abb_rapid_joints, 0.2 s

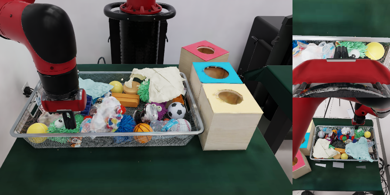R joints -26 -14 -8 62 10 44 65, 727 -224 87, 0 0 -100, 1 -100 0, 0. Camera 1177 -68 521, -79 8 -61, 7 100 4
MoveAbsJ [-25.8,-14.3,-7.5,62.1,10.0,43.9,64.5], vmax, fine, tool0;
g_MoveTo 0.0;

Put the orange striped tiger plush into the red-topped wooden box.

MoveAbsJ [-25.6,-14.1,-7.5,61.7,10.0,44.1,64.7], vmax, fine, tool0;
